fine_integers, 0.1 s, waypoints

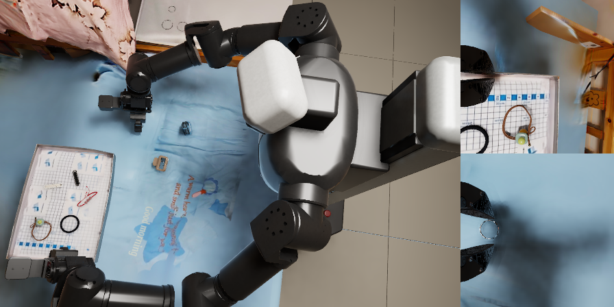R 574 -122 51, 26 1 -97, 18 -98 4, 37. L 648 410 276, 64 4 -77, 9 -100 2, 3. Camera 137 279 1263, 4 -26 -96, -99 -16 0
57389,-12167,5118,30898,2923,4063,3706,64803,40951,27556,-29388,-1429,-10722,328

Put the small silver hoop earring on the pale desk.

57329,-11984,5066,30902,2965,4070,3813,64788,40985,27550,-29448,-1305,-10842,0
